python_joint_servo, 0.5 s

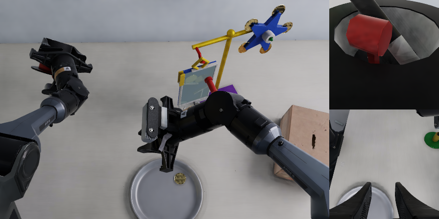R joints 33 97 -77 45 53 -74, 251 56 238, -1 71 -71, 100 1 0, 32. L joints -11 117 -69 -57 -40 -101, 549 316 195, 89 39 -24, -16 76 63, 74. Camera 2 -2 862, 47 2 -88, 2 -100 -1
right.servo_j([0.579, 1.702, -1.339, 0.792, 0.929, -1.291])
right.gripper.move(0.032)
left.servo_j([-0.198, 2.044, -1.207, -0.992, -0.706, -1.760])
left.gripper.move(0.074)

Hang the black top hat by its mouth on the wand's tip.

left.servo_j([-0.197, 2.045, -1.206, -1.003, -0.701, -1.751])
left.gripper.move(0.099)
